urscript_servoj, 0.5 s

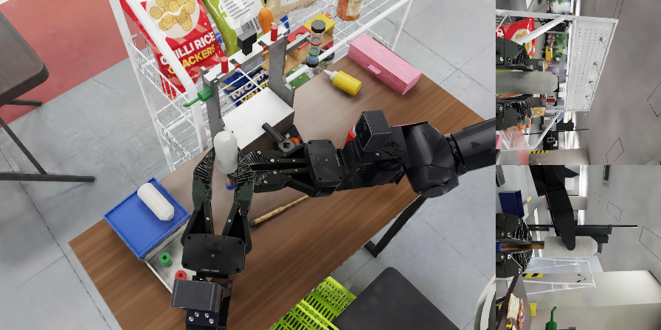R joints -27 -26 73 -80 -34 -35 2, 428 127 200, 51 83 20, 85 -52 0, 7. L joints -27 62 -80 -94 50 -59 -3, 433 136 261, 66 -70 26, -73 -69 0, 31. Camera 178 310 774, 38 -31 -87, -65 -76 -1
servoj([-0.4796, -0.4564, 1.2714, -1.3967, -0.5886, -0.6087, 0.0322]) # right
rq_move(235) # right
servoj([-0.4719, 1.0844, -1.3877, -1.6416, 0.8781, -1.0217, -0.0451]) # left
rq_move(172) # left

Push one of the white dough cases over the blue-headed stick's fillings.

servoj([-0.4795, -0.4558, 1.2714, -1.3942, -0.5883, -0.6137, 0.0346]) # right
rq_move(255) # right
servoj([-0.4723, 1.0858, -1.3898, -1.6447, 0.8838, -1.0170, -0.0454]) # left
rq_move(140) # left
